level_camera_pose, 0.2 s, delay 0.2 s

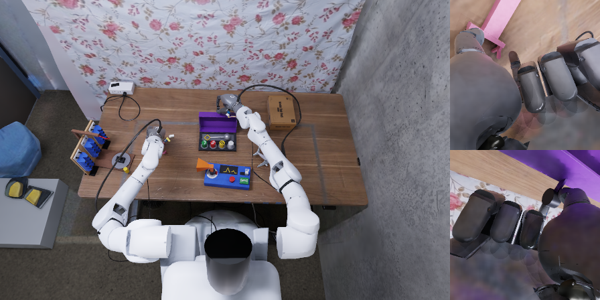R -14 1164 911, -34 92 18, -4 17 -98, 21, tips -55 -149 227, -56 -179 230, -21 -142 134, -1 -145 130, 17 -145 120. L -322 1248 722, -40 91 -11, -29 -1 96, 45, tips -80 140 216, -80 198 217, -35 150 115, -16 152 116, 7 158 113. Camera 1306, 2 87 49, 100 -2 0
R497791478466592518496517402021t500500500i500500500m500500500r500500500l500500500 L419812430460591489471499596045t500500500i500500500m500500500r500500500l500500500

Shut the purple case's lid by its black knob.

R497788467466592517496517402013i500499500 L419812430460591489471499596044t500499500
